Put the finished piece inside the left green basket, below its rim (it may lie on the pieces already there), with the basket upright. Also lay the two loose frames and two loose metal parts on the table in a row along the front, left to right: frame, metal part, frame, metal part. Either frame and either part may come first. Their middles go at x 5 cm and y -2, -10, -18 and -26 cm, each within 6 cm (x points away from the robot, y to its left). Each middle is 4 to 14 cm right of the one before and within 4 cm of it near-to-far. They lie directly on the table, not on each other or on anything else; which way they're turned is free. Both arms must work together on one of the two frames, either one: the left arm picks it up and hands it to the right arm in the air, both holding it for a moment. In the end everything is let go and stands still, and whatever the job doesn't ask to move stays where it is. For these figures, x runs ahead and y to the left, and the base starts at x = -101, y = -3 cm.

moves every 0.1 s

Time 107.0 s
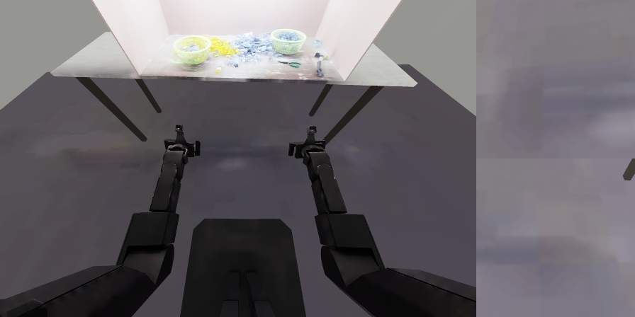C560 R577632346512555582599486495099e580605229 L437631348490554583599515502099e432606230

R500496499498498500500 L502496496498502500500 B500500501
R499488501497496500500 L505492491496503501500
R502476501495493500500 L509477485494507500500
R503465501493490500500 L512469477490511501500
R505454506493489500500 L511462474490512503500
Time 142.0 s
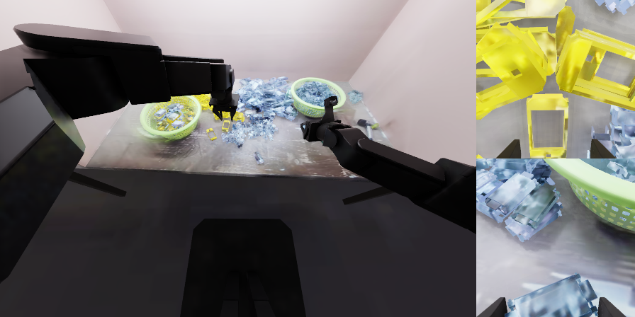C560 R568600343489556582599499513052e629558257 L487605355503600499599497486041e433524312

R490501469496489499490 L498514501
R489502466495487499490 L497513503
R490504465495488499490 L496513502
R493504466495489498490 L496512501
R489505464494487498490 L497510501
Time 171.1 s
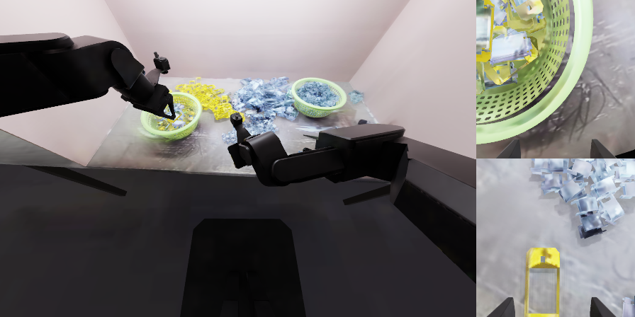C560 R502596310475585547589500546043e581560299 L445575330510597523592499461041e379512275

R532458493503494501500
R531455493503493501500
R529458493503493502500
R528459494503494502500
R520470494502496502500e527467496
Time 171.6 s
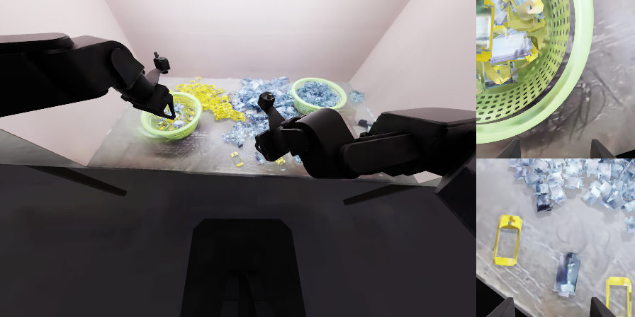C560 R516581307471584547584500554043e599548296 L445575330510597523592499461041e379512275

R512476497503496502500e517469500
R504485498502496500500
R502495497
R498497499
R498497499
R498498498
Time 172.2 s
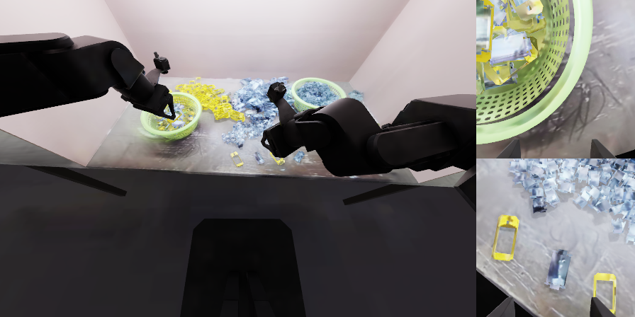C560 R520575307468582547583500556043e604541296 L445575330510597523592499461041e379512275

R498498499
R498497499
R499498499
R499499499
hold
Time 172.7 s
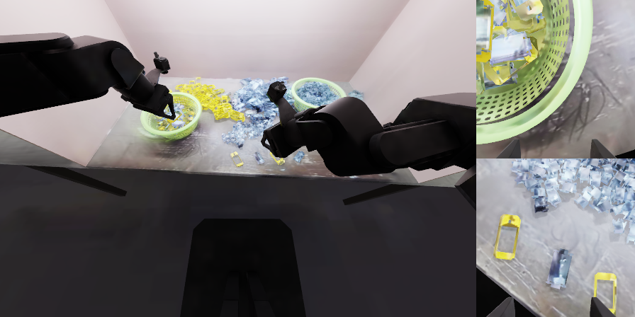C560 R520575307468582547583500556043e604540296 L445575330510597523592499461041e379512275

hold
hold
hold
hold
hold
